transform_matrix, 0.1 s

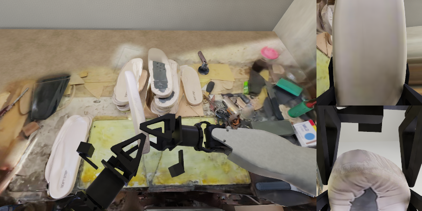R 394 190 218, 2 98 18, -3 -18 98, 79. L 362 195 220, 82 -56 -10, 1 -17 99, 69. Camera 250 156 585, 52 -2 -85, -1 -100 1
right matrix: -0.999 -0.028 0.024 0.394 0.029 -0.177 0.984 0.190 -0.024 0.984 0.178 0.218; gripper: 0.079
left matrix: 0.568 0.008 0.823 0.362 0.812 -0.168 -0.558 0.195 0.134 0.986 -0.102 0.220; gripper: 0.069

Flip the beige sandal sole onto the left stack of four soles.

right gripper: 0.043
left matrix: 0.568 0.010 0.823 0.362 0.812 -0.168 -0.559 0.195 0.132 0.986 -0.104 0.220; gripper: 0.028
